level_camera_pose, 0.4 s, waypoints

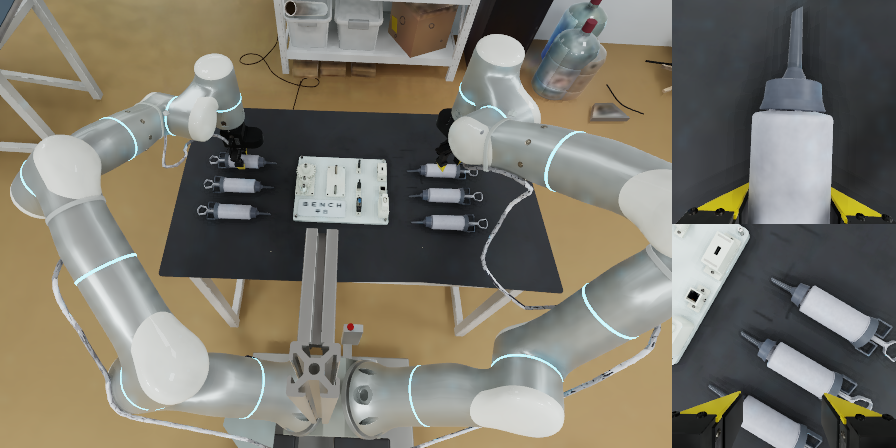R 345 847 684, 0 100 0, 88 0 47, 49. L -289 1011 813, 1 100 0, -3 0 -100, 43. Camera 1034, 2 87 49, 100 -3 0
R586712421500600500588500547049 L428753453501600500497500400043

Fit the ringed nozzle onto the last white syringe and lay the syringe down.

R586712421500600499588500547050 L428754453501600500497500400031
